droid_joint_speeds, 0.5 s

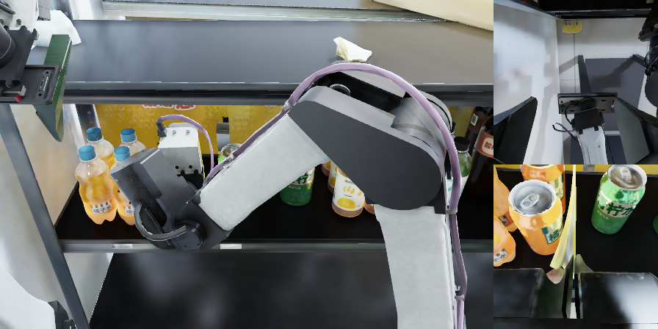R joints 64 109 57 19 61 26, 316 93 103, 97 -3 -26, -1 -100 6, 3. L joints 16 71 99 -93 8 16, 190 272 308, 44 -2 -90, -2 -100 1, 87. Camera -246 -4 566, 81 0 -58, 0 -100 0

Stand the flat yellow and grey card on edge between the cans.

[-0.05, 0.17, 0.07, 0.18, -0.01, -0.16, 1.00, 0.00, 0.00, 0.00, 0.00, 0.00, 0.00, 0.00]
